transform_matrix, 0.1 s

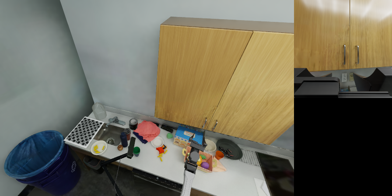R 560 -77 522, 90 -17 41, -20 -98 2, 73. Camera -135 145 1399, 74 23 -63, 30 -95 1
matrix: -0.398 -0.197 0.896 0.560 0.096 -0.980 -0.173 -0.077 0.913 0.017 0.409 0.522; gripper: 0.073

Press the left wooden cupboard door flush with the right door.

matrix: -0.378 -0.206 0.903 0.541 0.093 -0.979 -0.184 -0.075 0.921 0.014 0.389 0.525; gripper: 0.074
